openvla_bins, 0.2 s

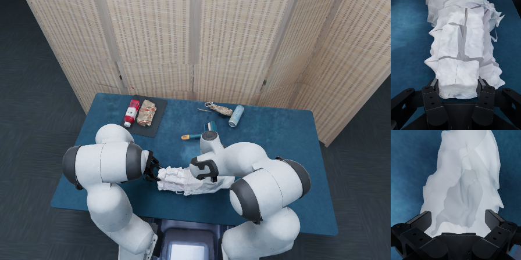R 78 236 1240, 5 65 76, 30 71 -63, 85. L -195 240 1254, 63 51 59, -10 80 -59, 53. Camera 1253, 2 -52 -85

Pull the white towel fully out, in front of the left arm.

128 128 128 128 128 128 255 129 127 127 128 129 128 35
